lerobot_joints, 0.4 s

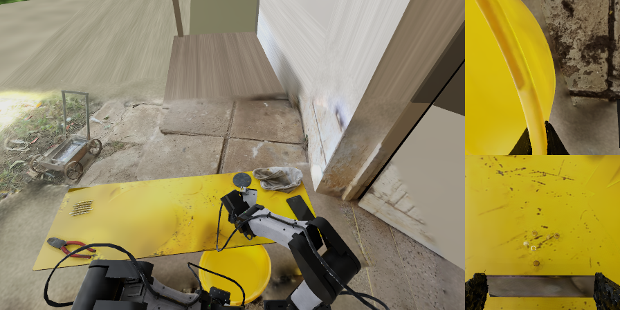R joints 37 91 48 -20 27 41, 324 -89 64, 59 -13 -80, -20 -98 1, 78. L joints -94 87 24 -15 -23 17, 49 7 -27, 37 -22 -90, -87 27 -42, 8. Camera -101 -18 868, 67 -2 -74, -3 -100 0
{"right_j1.pos": 36.6, "right_j2.pos": 91.1, "right_j3.pos": 47.7, "right_j4.pos": -19.5, "right_j5.pos": 26.7, "right_j6.pos": 40.6, "right_grip.pos": 83, "left_j1.pos": -93.9, "left_j2.pos": 87.3, "left_j3.pos": 24.0, "left_j4.pos": -14.6, "left_j5.pos": -23.4, "left_j6.pos": 16.8, "left_grip.pos": 8}

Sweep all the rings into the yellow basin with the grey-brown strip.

{"right_j1.pos": 36.6, "right_j2.pos": 91.1, "right_j3.pos": 47.7, "right_j4.pos": -19.5, "right_j5.pos": 26.7, "right_j6.pos": 40.6, "right_grip.pos": 40, "left_j1.pos": -94.0, "left_j2.pos": 88.4, "left_j3.pos": 22.2, "left_j4.pos": -13.2, "left_j5.pos": -25.2, "left_j6.pos": 18.2, "left_grip.pos": 0}
